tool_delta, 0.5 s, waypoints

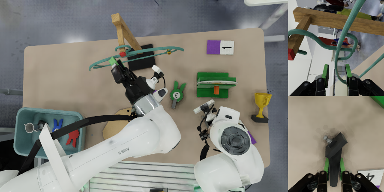R 139 845 -92, 0 100 0, 89 0 46, 23. L -218 609 156, -58 5 81, 19 98 7, 36. Camera 860, -19 98 6, 98 19 0

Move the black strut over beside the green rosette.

R500500480500500500477 L454462469485496495501
